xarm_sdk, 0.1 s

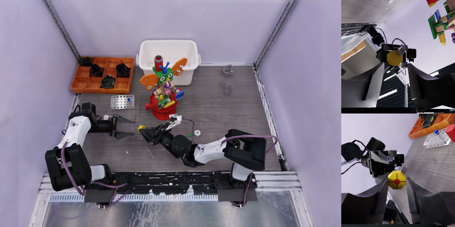R 188 116 194, 70 71 7, 49 -40 -77, 36. L 198 176 190, 18 -90 -41, 82 -10 57, 48. Camera -171 7 968, 49 -1 -87, -1 -100 0
right.set_servo_cartesian([188.2, 115.6, 194.4, -84.5, -39.1, -47.9])
right.set_gripper_position(350)
left.set_servo_cartesian([197.6, 176.0, 190.4, 125.5, 45.5, 38.2])
left.set_gripper_position(469)

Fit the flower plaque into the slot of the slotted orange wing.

right.set_gripper_position(199)
left.set_servo_cartesian([186.3, 187.8, 203.5, 124.1, 46.2, 35.4])
left.set_gripper_position(472)
